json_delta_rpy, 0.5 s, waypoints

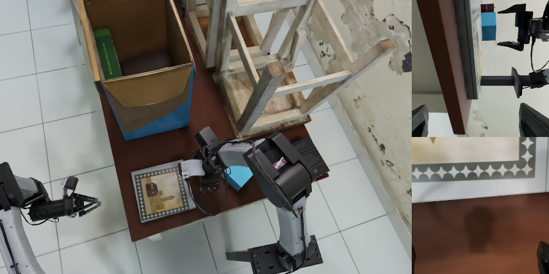R 303 -120 88, -1 27 -96, 100 3 0, 98. L 281 249 39, 2 -99 -10, -4 -10 99, 76. Camera 61 5 1075, 36 -16 -92, -19 -98 10

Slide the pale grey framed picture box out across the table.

{"right": {"position": {"x": -1.0, "y": 13.8, "z": -16.0}, "rotation": {"roll": 1.4, "pitch": 0.9, "yaw": 3.5}}, "left": {"position": {"x": -1.8, "y": -1.5, "z": 6.1}, "rotation": {"roll": -1.0, "pitch": 3.0, "yaw": -0.2}}}
